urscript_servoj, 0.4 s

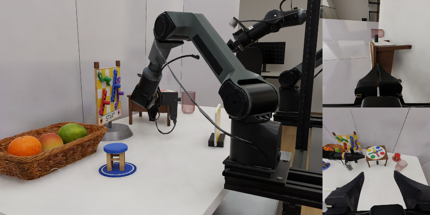R joints 0 39 -30 26 28 -32, 247 -257 281, 81 24 -53, 28 -96 0, 79. L joints -26 141 -80 54 -56 61, 434 -84 114, 33 -93 -17, -6 16 -99, 0. Camera -123 877 282, 48 -86 -18, -87 -49 0
servoj([-0.0061, 0.6888, -0.5149, 0.4587, 0.4919, -0.5503]) # right
rq_move(52) # right
servoj([-0.4625, 2.4592, -1.4044, 0.9507, -0.9813, 1.0722]) # left
rq_move(255) # left

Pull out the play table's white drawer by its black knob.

rq_move(51) # right
servoj([-0.4426, 2.4385, -1.3501, 0.9393, -1.0308, 1.1094]) # left
